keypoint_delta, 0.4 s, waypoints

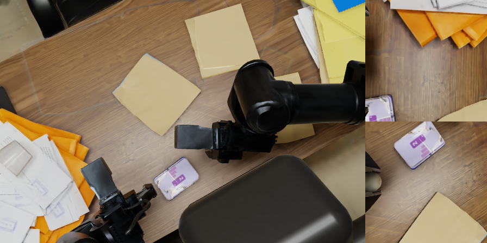R 70 1057 123, -26 96 5, 3 -5 100, 25. L -131 1059 -9, -9 97 21, 87 -2 49, 106. Camera 1157, 0 99 16, 100 0 0

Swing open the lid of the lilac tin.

R437491500551506510546508484 L452485403477470562459465578
